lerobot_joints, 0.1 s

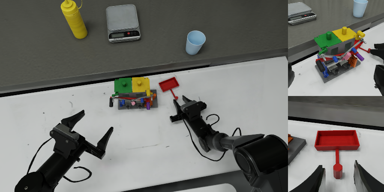R joints 12 117 -35 -3 -55 1, 429 -195 34, 89 23 -39, 25 -97 -1, 34. L joints -15 67 -38 82 -25 -73, 321 127 240, 73 -58 -36, -62 -79 0, 98. Camera 161 1 794, 38 -5 -92, -14 -99 0
{"right_j1.pos": 11.9, "right_j2.pos": 116.6, "right_j3.pos": -34.7, "right_j4.pos": -2.7, "right_j5.pos": -55.4, "right_j6.pos": 0.8, "right_grip.pos": 34, "left_j1.pos": -14.7, "left_j2.pos": 67.3, "left_j3.pos": -37.8, "left_j4.pos": 81.7, "left_j5.pos": -24.6, "left_j6.pos": -73.4, "left_grip.pos": 99}

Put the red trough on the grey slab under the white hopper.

{"right_j1.pos": 12.4, "right_j2.pos": 118.3, "right_j3.pos": -36.7, "right_j4.pos": -2.6, "right_j5.pos": -55.3, "right_j6.pos": 0.6, "right_grip.pos": 34, "left_j1.pos": -14.7, "left_j2.pos": 67.3, "left_j3.pos": -37.8, "left_j4.pos": 81.7, "left_j5.pos": -24.6, "left_j6.pos": -73.4, "left_grip.pos": 99}
